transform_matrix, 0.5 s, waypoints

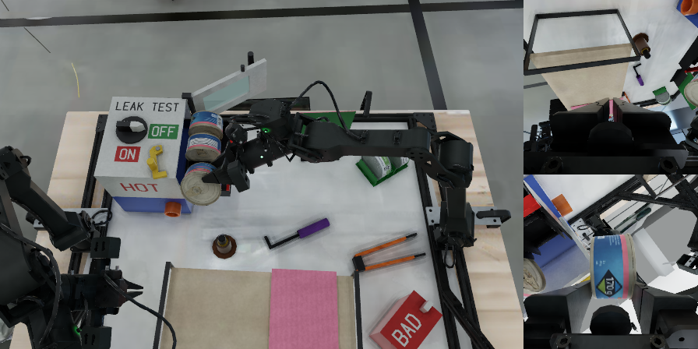R 73 122 260, -24 92 -33, -81 0 58, 42. L -171 243 272, 16 -57 -81, 98 -3 21, 0. Camera -304 9 1034, 43 0 -90, -1 -100 -1
right matrix: -0.529 -0.815 -0.236 0.073 -0.402 -0.004 0.915 0.122 -0.747 0.580 -0.326 0.260; gripper: 0.042
left matrix: 0.138 0.978 0.156 -0.171 0.822 -0.025 -0.569 0.243 -0.553 0.207 -0.807 0.272; gripper: 0.000

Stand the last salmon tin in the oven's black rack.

right matrix: -0.150 -0.988 -0.030 0.112 -0.478 0.046 0.877 0.133 -0.866 0.145 -0.479 0.234; gripper: 0.000
left matrix: 0.137 0.978 0.156 -0.170 0.822 -0.024 -0.569 0.243 -0.553 0.206 -0.807 0.272
